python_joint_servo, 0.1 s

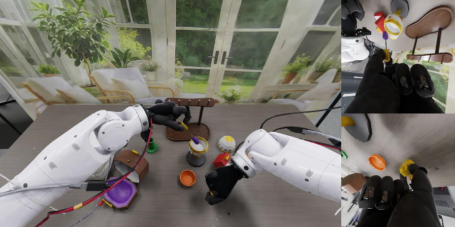R joints -38 -47 7 -68 -129 -40 -71, 360 -160 40, -8 -5 -100, 25 -97 3, 21, tips -15 -134 205, -4 -156 196, -10 -118 108, 4 -115 107, 15 -113 96. L joints 56 -64 -46 -84 32 -14 -15, 509 -54 242, -25 -77 -58, 91 -40 14, 9, tips -6 147 194, 0 151 178, -8 128 111, 4 125 96, 20 119 86. Camera 167 -8 616, 73 1 -68, 2 -100 0
right.servo_j([-0.665, -0.821, 0.118, -1.178, -2.250, -0.698, -1.231])
right.gripper.move(0.021)
right.move_thumb(-0.015, -0.134, 0.205)
right.move_index(-0.004, -0.156, 0.196)
right.move_middle(-0.010, -0.118, 0.108)
right.move_ring(0.004, -0.115, 0.107)
right.move_little(0.015, -0.113, 0.096)
left.servo_j([0.974, -1.120, -0.794, -1.472, 0.556, -0.238, -0.267])
left.gripper.move(0.009)
left.move_thumb(-0.006, 0.147, 0.194)
left.move_index(0.000, 0.151, 0.178)
left.move_middle(-0.008, 0.128, 0.111)
left.move_ring(0.004, 0.125, 0.096)
left.move_little(0.020, 0.119, 0.086)

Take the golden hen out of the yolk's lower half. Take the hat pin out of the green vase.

right.servo_j([-0.665, -0.827, 0.115, -1.167, -2.253, -0.688, -1.236])
right.gripper.move(0.000)
right.move_thumb(-0.016, -0.133, 0.206)
right.move_index(-0.004, -0.157, 0.197)
left.gripper.move(0.000)
